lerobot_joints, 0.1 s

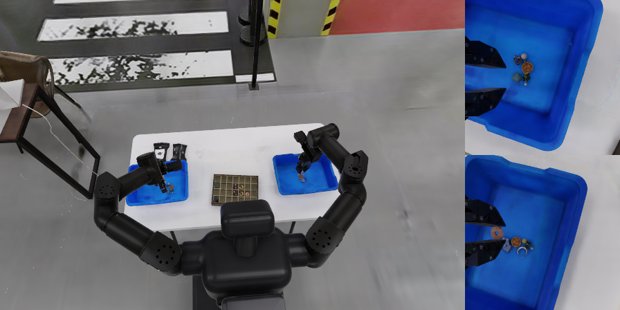R joints -85 -47 95 -65 -91 76 -1, 481 -366 109, 0 1 -100, 31 -95 -1, 21. L joints -95 57 -121 -95 36 47 -42, 443 367 78, 0 1 -100, -95 -32 -1, 31. Camera -160 44 1437, 50 -3 -87, -7 -100 0
{"right_j1.pos": -84.9, "right_j2.pos": -46.8, "right_j3.pos": 95.1, "right_j4.pos": -65.2, "right_j5.pos": -91.0, "right_j6.pos": 75.7, "right_j7.pos": -1.0, "right_grip.pos": 20, "left_j1.pos": -95.0, "left_j2.pos": 56.6, "left_j3.pos": -120.7, "left_j4.pos": -95.2, "left_j5.pos": 36.0, "left_j6.pos": 46.5, "left_j7.pos": -41.5, "left_grip.pos": 30}

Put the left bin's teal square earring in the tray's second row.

{"right_j1.pos": -85.9, "right_j2.pos": -46.8, "right_j3.pos": 96.5, "right_j4.pos": -65.1, "right_j5.pos": -91.2, "right_j6.pos": 75.3, "right_j7.pos": -0.6, "right_grip.pos": 16, "left_j1.pos": -92.7, "left_j2.pos": 56.0, "left_j3.pos": -120.9, "left_j4.pos": -92.4, "left_j5.pos": 36.0, "left_j6.pos": 43.6, "left_j7.pos": -40.2, "left_grip.pos": 31}
